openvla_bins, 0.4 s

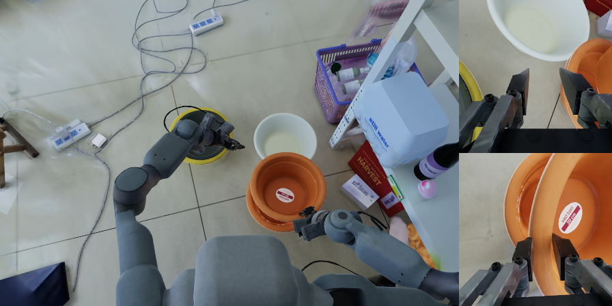R 270 241 1335, -20 7 98, -32 -95 0, 21. L 47 -34 1495, 68 13 72, 60 47 -65, 34. Camera 1576, 0 -42 -91

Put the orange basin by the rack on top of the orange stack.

123 147 171 129 128 128 0 128 128 128 128 128 128 88
